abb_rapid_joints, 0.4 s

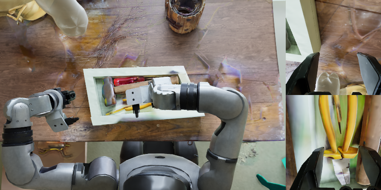R joints -114 -32 84 -8 74 70 31, 229 12 100, -2 11 -99, 99 17 0, 47. L joints -131 105 -118 9 31 -79 -44, 224 293 132, 23 1 -97, -20 98 -3, 49. Camera 145 -1 858, 12 6 -99, 2 -100 -6
T_ROB_R: MoveAbsJ [-114.4,-31.6,83.9,-8.1,74.4,69.5,31.1], vmax, fine, tool0;
T_ROB_R: g_MoveTo 47.0;
T_ROB_L: MoveAbsJ [-131.0,105.4,-118.0,8.9,30.5,-79.0,-43.5], vmax, fine, tool0;
T_ROB_L: g_MoveTo 49.0;

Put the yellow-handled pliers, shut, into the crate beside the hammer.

T_ROB_R: MoveAbsJ [-119.1,-35.6,82.7,-10.1,75.1,70.5,36.6], vmax, fine, tool0;
T_ROB_R: g_MoveTo 46.6;
T_ROB_L: g_MoveTo 49.1;
